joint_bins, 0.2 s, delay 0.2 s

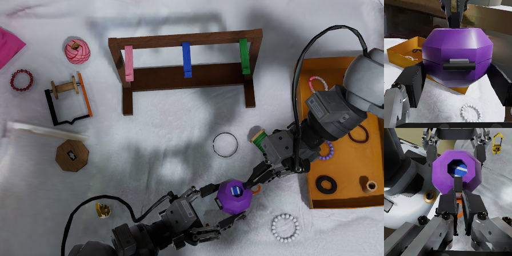R joints 33 50 -94 84 55 12 -68, 366 -59 264, -46 58 -67, 85 51 -13, 9. L joints 86 -69 -16 -112 -14 -1 39, 341 -26 228, 51 -85 -12, -85 -52 13, 64. Camera 146 40 1229, 32 2 -95, 7 -100 0

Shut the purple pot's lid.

128 128 128 128 128 129 128 64 128 128 128 128 128 128 128 60
